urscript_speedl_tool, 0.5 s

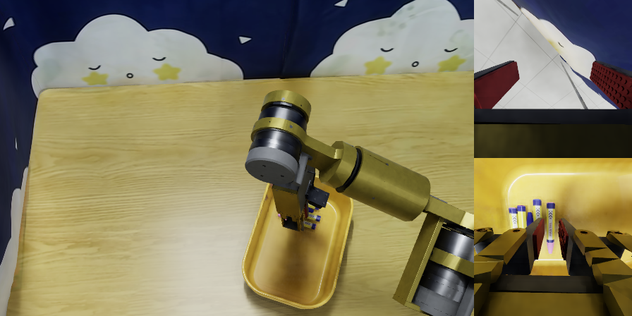R 117 903 349, 15 99 -5, -35 1 -94, 19. L -425 645 299, 2 100 -5, 76 -5 -65, 83. Camera 934, 0 88 47, 100 0 0

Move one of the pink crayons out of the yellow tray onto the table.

speedl(in_tool([-0.004, 0.000, 0.004, 0.00, 0.00, 0.00]), a=5) # right
rq_move(194) # right
speedl(in_tool([0.000, 0.000, 0.000, 0.00, 0.00, 0.00]), a=5) # left
rq_move(0) # left
